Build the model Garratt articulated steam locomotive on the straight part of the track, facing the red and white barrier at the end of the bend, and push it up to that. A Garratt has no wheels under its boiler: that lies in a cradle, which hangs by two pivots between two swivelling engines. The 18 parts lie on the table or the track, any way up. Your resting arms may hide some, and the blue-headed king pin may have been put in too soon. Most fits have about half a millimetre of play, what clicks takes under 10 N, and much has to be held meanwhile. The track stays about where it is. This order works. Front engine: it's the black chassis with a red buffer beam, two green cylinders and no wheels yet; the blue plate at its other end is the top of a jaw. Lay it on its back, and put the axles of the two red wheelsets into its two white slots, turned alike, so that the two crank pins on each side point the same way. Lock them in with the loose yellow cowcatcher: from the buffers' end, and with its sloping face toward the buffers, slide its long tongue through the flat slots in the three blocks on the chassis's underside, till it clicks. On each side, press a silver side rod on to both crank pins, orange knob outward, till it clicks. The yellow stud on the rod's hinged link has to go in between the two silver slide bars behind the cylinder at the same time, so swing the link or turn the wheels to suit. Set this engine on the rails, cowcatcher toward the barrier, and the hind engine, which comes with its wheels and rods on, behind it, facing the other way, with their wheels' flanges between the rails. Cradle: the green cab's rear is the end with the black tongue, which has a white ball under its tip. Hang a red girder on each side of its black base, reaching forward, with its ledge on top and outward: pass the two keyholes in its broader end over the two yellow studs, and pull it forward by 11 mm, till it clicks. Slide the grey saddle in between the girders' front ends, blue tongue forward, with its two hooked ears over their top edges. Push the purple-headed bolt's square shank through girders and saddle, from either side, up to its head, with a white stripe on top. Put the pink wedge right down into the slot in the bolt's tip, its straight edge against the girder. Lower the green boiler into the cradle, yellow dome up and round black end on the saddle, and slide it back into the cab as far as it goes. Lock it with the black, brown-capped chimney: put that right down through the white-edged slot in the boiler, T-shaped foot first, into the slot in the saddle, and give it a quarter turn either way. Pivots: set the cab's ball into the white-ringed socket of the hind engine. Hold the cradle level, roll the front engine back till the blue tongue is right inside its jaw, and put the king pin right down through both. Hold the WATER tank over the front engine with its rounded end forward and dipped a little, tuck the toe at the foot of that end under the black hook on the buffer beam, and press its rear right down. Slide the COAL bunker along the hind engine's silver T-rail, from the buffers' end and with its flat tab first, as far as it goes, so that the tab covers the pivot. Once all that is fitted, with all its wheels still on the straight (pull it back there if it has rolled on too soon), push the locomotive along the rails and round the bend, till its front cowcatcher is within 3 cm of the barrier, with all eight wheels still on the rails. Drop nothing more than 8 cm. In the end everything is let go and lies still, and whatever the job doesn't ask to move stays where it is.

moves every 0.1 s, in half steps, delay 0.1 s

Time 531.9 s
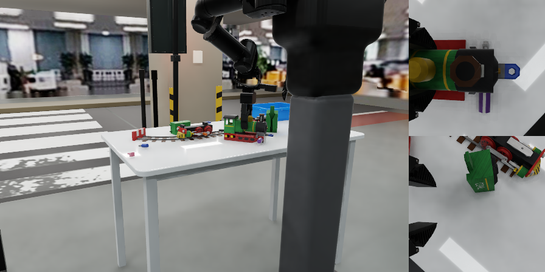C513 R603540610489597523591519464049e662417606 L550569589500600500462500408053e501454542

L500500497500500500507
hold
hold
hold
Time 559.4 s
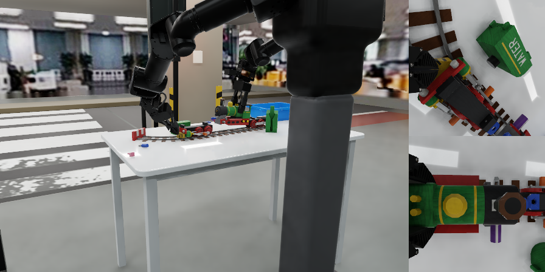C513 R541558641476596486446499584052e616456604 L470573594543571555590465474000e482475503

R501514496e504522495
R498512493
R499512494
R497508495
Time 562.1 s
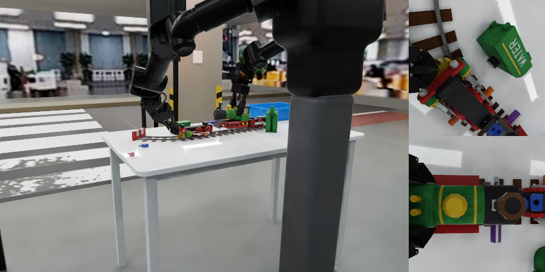C513 R540562640480597489446499584052e614460601 L470573594543571555590465475000e482475503

R498506496500502497490 L502500501
R498506499
R498506496
R502504497 L503500500
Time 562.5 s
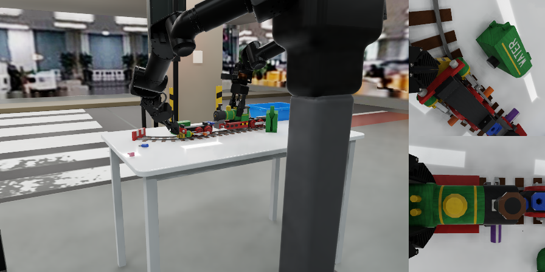C513 R539563640481598490447499585052e613461600 L470573595543571555590465475000e482475503

R502504497
R501504498
L502500501
L505500504
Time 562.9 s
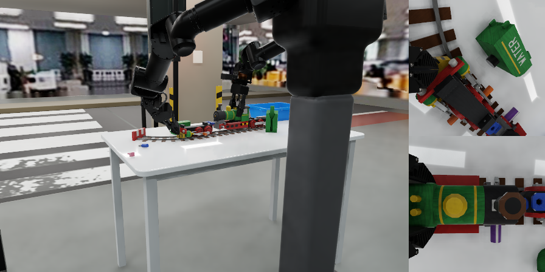C513 R540563639481598490447499585052e612462600 L471573595543571555590465475000e482475503

L506500505
L509500505
Re502512497 L512500507
Re504514498 L512498507
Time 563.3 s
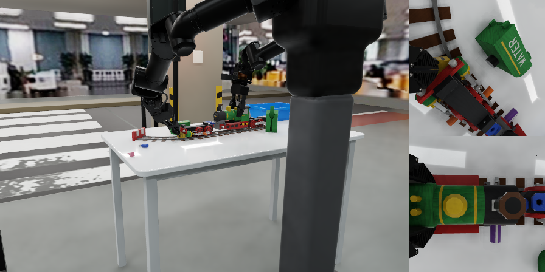C513 R540563640483598490446499584052e613462600 L471573595543571555590465476000e482475503

L511498506
L512498507
L511498506
L509500505
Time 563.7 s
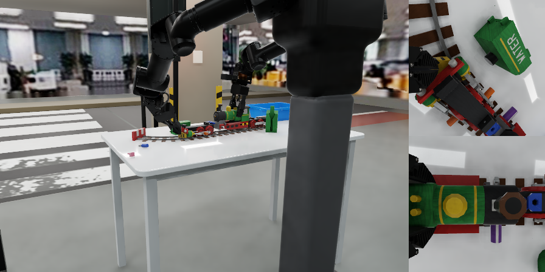C513 R540563639482598489446499584052e613463600 L472573596543572555590465476000e482475503

L506500505
L507498503
L506500502
L504500501
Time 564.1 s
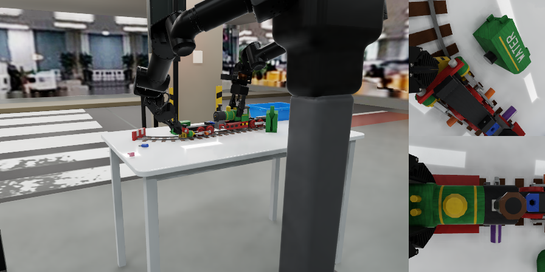C513 R539563639482598489446499584052e613463600 L473573596543571555590465475000e482475504

L502500501
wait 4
R502500501501500498490 L503500502
R501500498 L505500504
R501500498501498498490 L507500503
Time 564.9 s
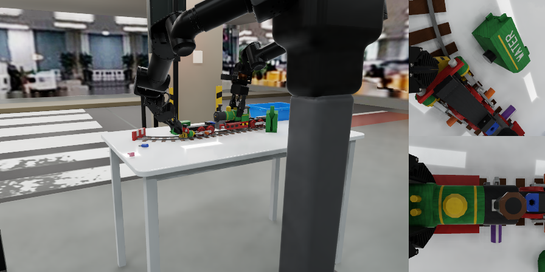C513 R540563639482598490447499584052e613463600 L473573597543571555590465475000e482475504

L507500503
L510500503
R500498497500498500490 L512500504
L513498506
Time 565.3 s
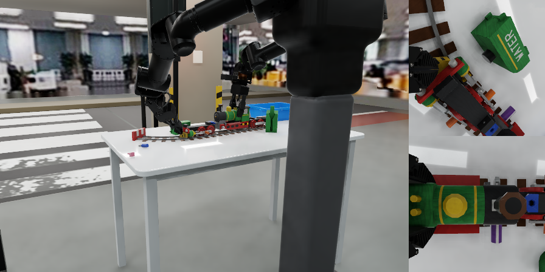C513 R540563639483598490446499584052e613463600 L474573597543571556590465476000e482475504

L511500506
L506500505
Re502510497 L506498505
Re502512497 L506498505
